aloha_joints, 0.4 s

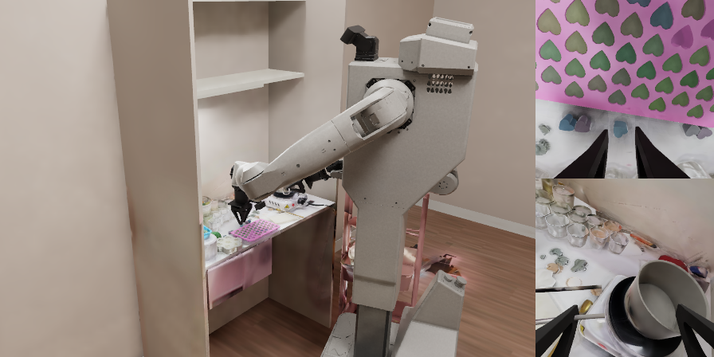R joints 32 -15 1 125 5 -28 -1, 439 -256 137, 91 0 -41, 13 -95 29, 89. L joints 56 22 -85 -75 -43 -40 70, 571 -16 28, 0 1 -100, 14 99 1, 24. Camera -230 1677 897, 35 -87 -34, -93 -38 0
[0.971, 0.378, -1.475, -1.313, -0.746, -0.700, 1.226, 0.27, 0.552, -0.254, 0.015, 2.178, 0.089, -0.483, -0.014, 0.99]

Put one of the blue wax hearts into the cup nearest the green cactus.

[0.996, 0.368, -1.534, -1.288, -0.749, -0.676, 1.172, 0.28, 0.552, -0.254, 0.015, 2.178, 0.089, -0.483, -0.014, 0.99]
